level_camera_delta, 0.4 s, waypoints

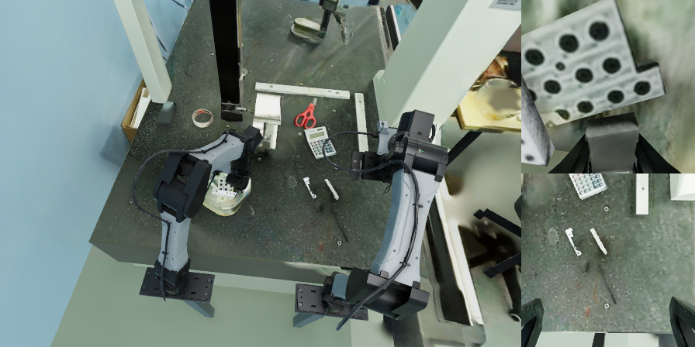R 302 627 397, 2 89 46, 100 2 -9, 98. L -47 891 500, 0 100 1, 33 -1 95, 32. Camera 932, 2 85 52, 100 -2 0

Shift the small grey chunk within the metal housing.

R500500500 L499500499500500500515
